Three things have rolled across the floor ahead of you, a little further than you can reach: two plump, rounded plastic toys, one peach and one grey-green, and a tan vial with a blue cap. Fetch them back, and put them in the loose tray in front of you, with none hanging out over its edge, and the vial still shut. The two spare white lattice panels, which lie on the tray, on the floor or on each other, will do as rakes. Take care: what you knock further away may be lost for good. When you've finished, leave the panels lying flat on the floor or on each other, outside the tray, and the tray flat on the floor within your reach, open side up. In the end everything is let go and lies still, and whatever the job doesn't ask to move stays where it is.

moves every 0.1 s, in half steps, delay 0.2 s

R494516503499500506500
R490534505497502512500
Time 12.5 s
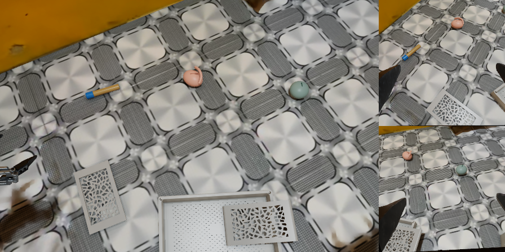C567 R628665287477559578596500528102e608633147 L406666312540558571587500451102e393633171

R483568512494502523488e521472508
R474592517492502533488e534466516
R469624511486504540481
R467632516487504544487
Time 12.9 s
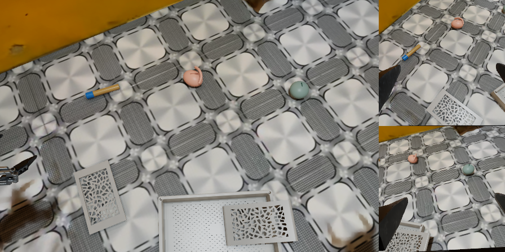C567 R625673289471557577595512528096e611631149 L406666312540558571587500451102e393633171

R466634518489504545482e556506552
R468632518489504543488e559508562
R471628509484504540484
R473618511486502536490
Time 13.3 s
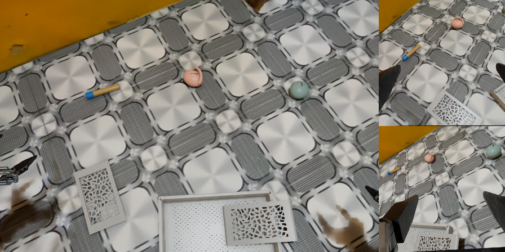C567 R617697294455550574587543524075e621631157 L406666312540558571587500451102e393633171

R475606509487500530487
R478602504485498528492
R478596502483494526489
R480596500482492522493
